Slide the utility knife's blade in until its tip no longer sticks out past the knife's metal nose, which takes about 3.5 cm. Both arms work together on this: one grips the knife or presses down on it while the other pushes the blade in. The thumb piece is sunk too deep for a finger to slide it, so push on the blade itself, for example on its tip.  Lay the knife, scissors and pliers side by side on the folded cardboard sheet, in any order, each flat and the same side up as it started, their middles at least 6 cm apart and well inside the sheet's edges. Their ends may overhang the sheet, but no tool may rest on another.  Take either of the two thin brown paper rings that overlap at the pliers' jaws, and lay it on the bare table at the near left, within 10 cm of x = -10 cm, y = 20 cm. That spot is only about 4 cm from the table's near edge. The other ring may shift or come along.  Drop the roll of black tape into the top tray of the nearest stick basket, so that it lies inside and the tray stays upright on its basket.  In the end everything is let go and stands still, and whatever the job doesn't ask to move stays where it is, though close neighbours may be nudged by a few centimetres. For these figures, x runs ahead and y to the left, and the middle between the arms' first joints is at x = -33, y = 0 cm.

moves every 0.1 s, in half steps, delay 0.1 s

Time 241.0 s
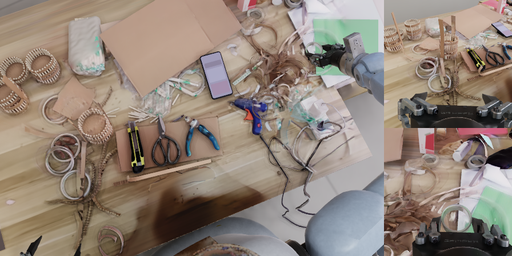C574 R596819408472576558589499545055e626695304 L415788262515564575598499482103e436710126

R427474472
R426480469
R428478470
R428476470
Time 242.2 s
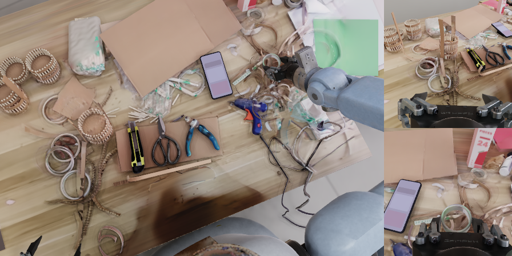C574 R558807391470576557588499547055e629690300 L415788262515564575598499482103e436710126

R428496466
R425496467499494502490
R424494469499492502490
R427492472502494501490
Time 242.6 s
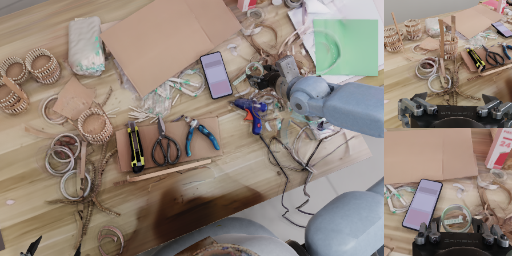C574 R545807385468577556586500550055e628693302 L415788262515564575598499482103e436710126

R428492470501494503490
R425492467499494502490
R430492471500494500490e486534507
R423490470499494502490e484538506
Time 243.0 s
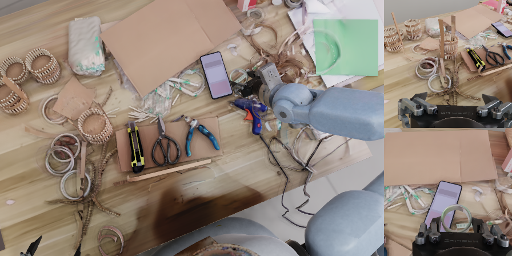C574 R532806379466576555585499553055e625697304 L415788262515564575598499482103e436710126

R431496468499496502490
R430496465499496502490
R430496465499494502490
R429494468499494502490
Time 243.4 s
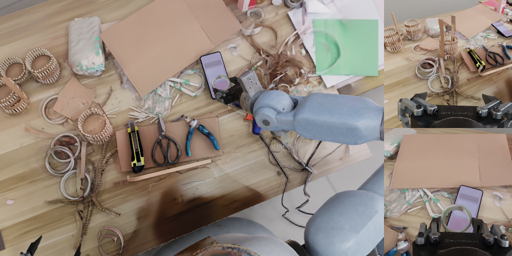C574 R519805373464576554583499556055e621704306 L415788262515564575598499482103e436710126

R430492471499494502490
R429492468499494502490
R430492469e470544508
R429494468499494502490e466548506
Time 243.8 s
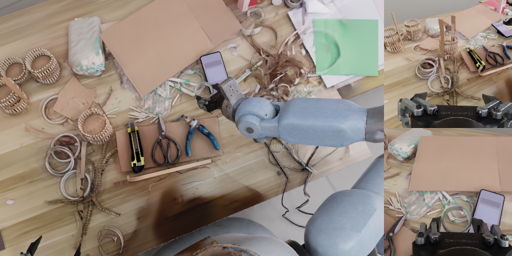C574 R506804367463576552581499559055e615710309 L415788262515564575598499482103e436710126

R429496467499494502490
R433496468500496500490
R429494467500494500490
R429492468499494502490
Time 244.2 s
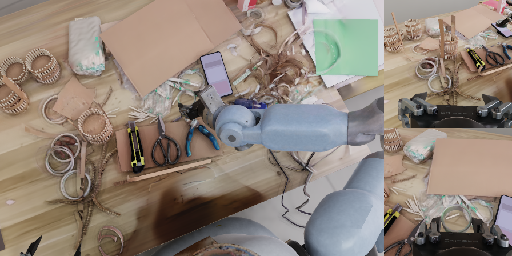C574 R492803361461577551579499561055e608718311 L415788262515564575598499482103e436710126

R432494470499494502490
R432496470
R434496471500496500490e452540504
R432496470500494500490e450538503
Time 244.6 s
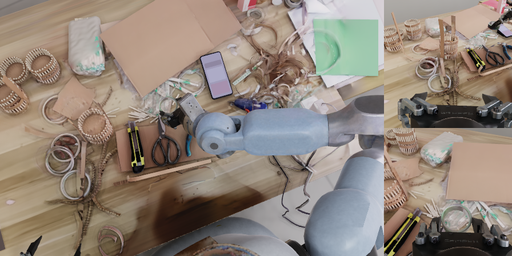C574 R479802355459576550577500564055e599725314 L415788262515564575598499482103e436710126

R436496472
R436498472500496500490
R434496471
R436498472500496500490
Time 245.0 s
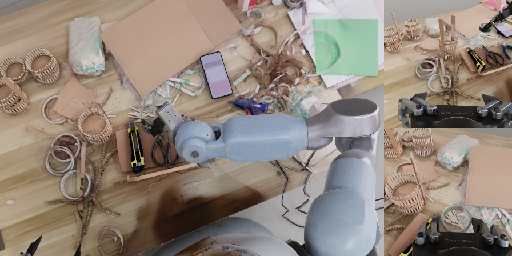C574 R466801349457576548575500567055e588731315 L415788262515564575598499482103e436710126

R434496471500494500490
R436498472
R436498472500496500490
R439500469e440506509
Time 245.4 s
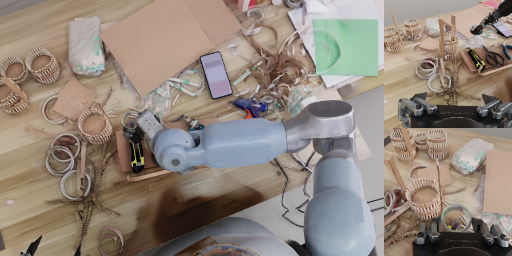C574 R453800343455576547572500569055e577736315 L415788262515564575598499482103e436710126

R449500476e447502510
R459498483
R469502485
R473502487
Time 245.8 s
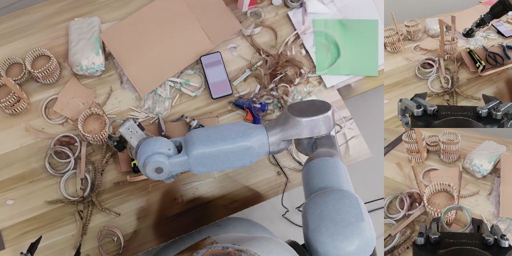C574 R443799338455576547572500570055e567737316 L415788262515564575598499482103e436710126

R476502489
R482500491e480490510
R486502493e482486514
R488498497
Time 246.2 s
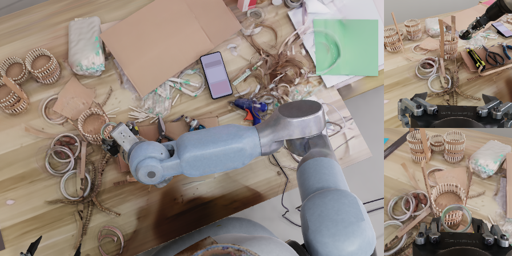C574 R440800336455576546572500570055e563737317 L415788262515564575598499482103e436710126

R489500495
R487500494
R486500493
R489502495
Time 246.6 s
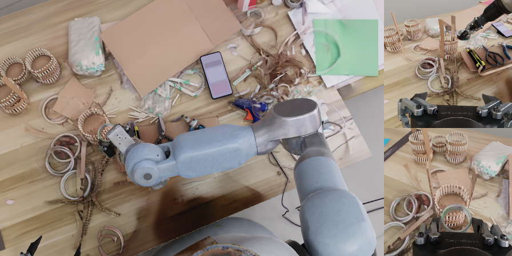C574 R437800335455576547572500570055e560737317 L415788262515564575598499482103e436710126

R496502498
R497502501e497490507
R497500501e498490508
hold
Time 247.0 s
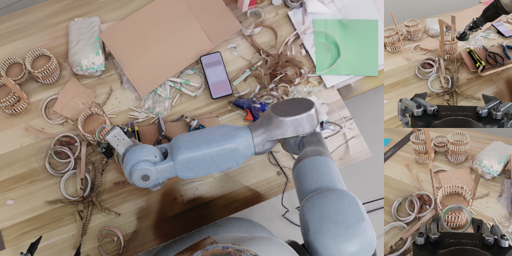C574 R436800334455576547572500570055e559737318 L415788262515564575598499482103e436710126

hold
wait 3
R493502506
R485502513
R471502528
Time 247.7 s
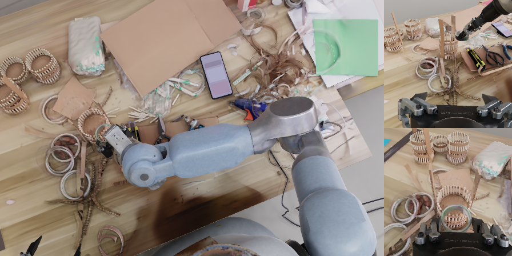C574 R436800335455576547572500570055e558736318 L415788262515564575598499482103e436710126

R462502539
R461504546
R465506541
R475506530
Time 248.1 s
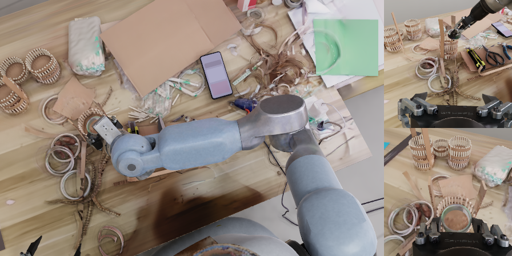C574 R428801341455576546572500570055e552735319 L415788262515564575598499482103e436710126

R485510522
R490516515e487486509
R492518512e489486510
R491514509
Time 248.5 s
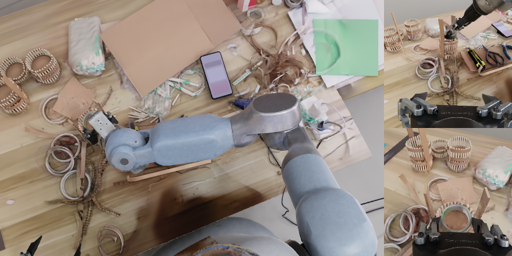C574 R425804345455576546572500570055e549733320 L415788262515564575598499482103e436710126

R494512508
R496510505
R498510504
R498512499
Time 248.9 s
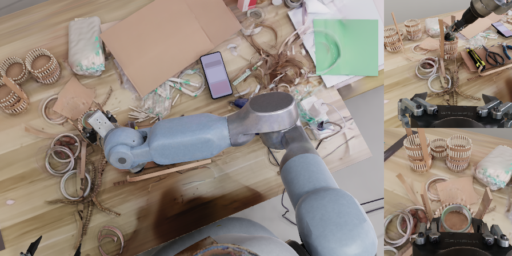C574 R424806346455576547572500569055e547733320 L415788262515564575598499482103e436710126

R500516500
R501512498
R501504498
hold
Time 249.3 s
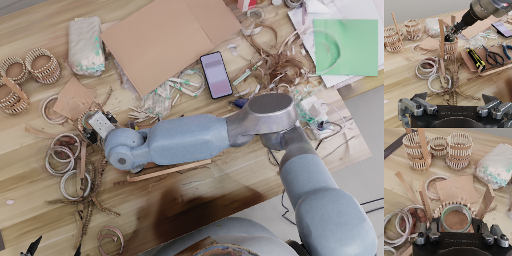C574 R424808347455576547572500569055e547733319 L415788262515564575598499482103e436710126

hold
hold
R499500497500500500514
R499500497500500500508
R499500497500498500506
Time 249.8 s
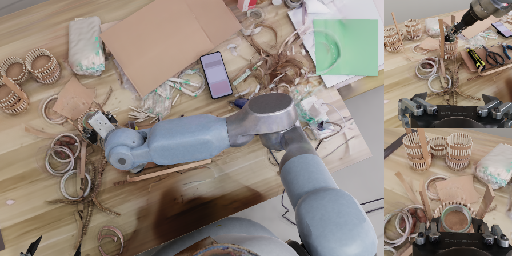C574 R424808347455576547572500569060e547733319 L415788262515564575598499482103e436710126

hold
hold
hold
hold
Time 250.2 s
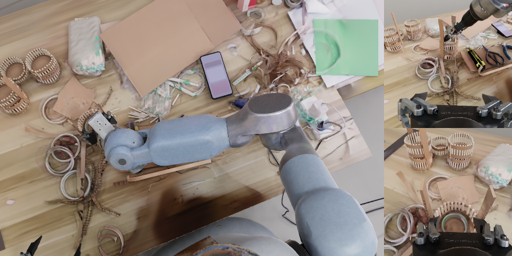C574 R424808346455576546571500570063e547733320 L415788262515564575598499482103e436710126

hold
R502488501
R503478499
R509460491
R516446481
R525434470
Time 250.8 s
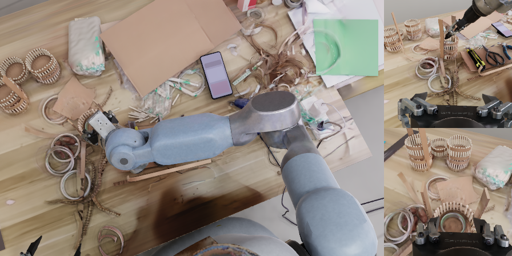C574 R426803345456577547572499570063e549732321 L415788262515564575598499482103e436710126

R530428461
R530430459
R529432458
R521450470
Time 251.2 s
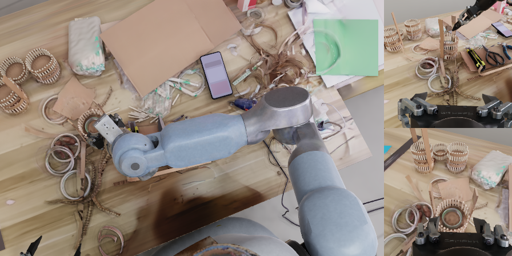C574 R433791338456577547572499570063e555731322 L415788262515564575598499482103e436710126

R512466479
R506484492e503482512
R501492498e499484511
R498496504
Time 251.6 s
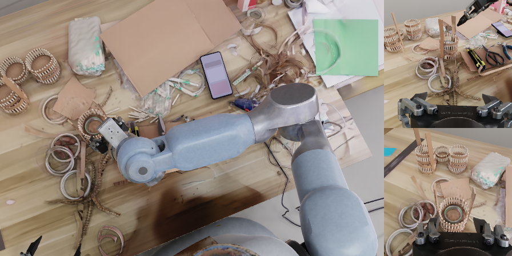C574 R436785335455576546571500570063e557729324 L415788262515564575598499482103e436710126

hold
hold
hold
hold
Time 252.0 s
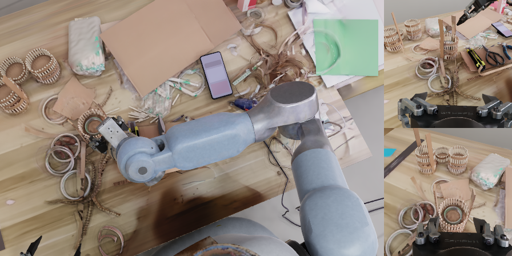C574 R435785335455576546571500570063e557728324 L415788262515564575598499482103e436710126

hold
hold
hold
hold
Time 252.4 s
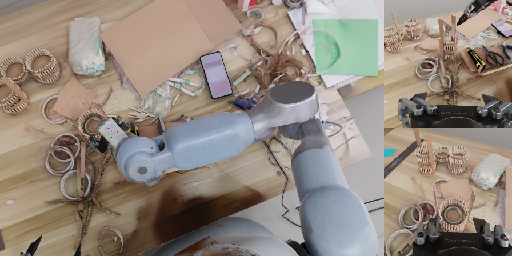C574 R435785335455576546571500570063e557728324 L415788262515564575598499482103e436710126

hold
hold
hold
hold
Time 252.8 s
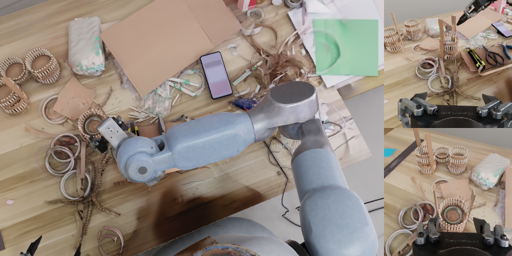C574 R435785335455576546571500570063e557728324 L415788262515564575598499482103e436710126

done
